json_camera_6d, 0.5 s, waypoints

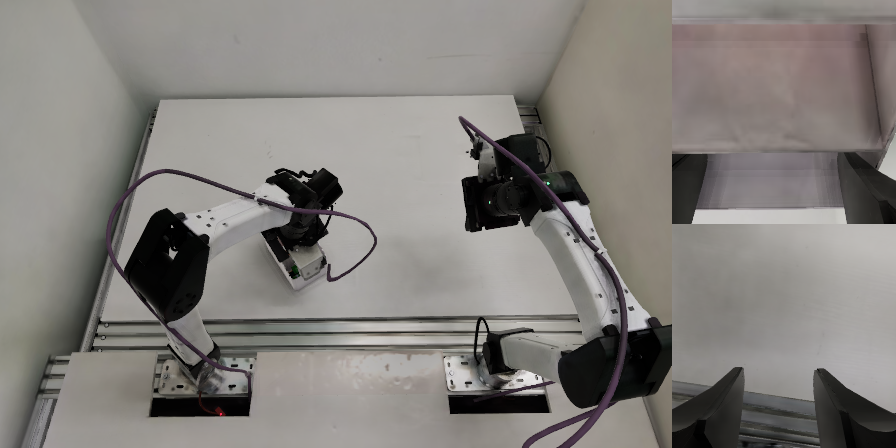R 287 -5 851, -9 2 100, 98 -15 9, 38. L -127 -7 956, -22 22 95, -82 49 -30, 69. Camera 939, -1 -50 -86
{"right": {"position": [0.287, -0.005, 0.851], "rotation": [-0.155, -0.988, 0.009, 0.984, -0.153, 0.092], "gripper": 0.038}, "left": {"position": [-0.127, -0.007, 0.956], "rotation": [0.529, 0.846, -0.072, -0.819, 0.487, -0.303], "gripper": 0.069}}

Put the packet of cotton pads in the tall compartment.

{"right": {"position": [0.287, -0.005, 0.851], "rotation": [-0.155, -0.988, 0.007, 0.984, -0.153, 0.092], "gripper": 0.038}, "left": {"position": [-0.125, -0.047, 0.889], "rotation": [0.529, 0.845, -0.077, -0.821, 0.487, -0.299], "gripper": 0.068}}
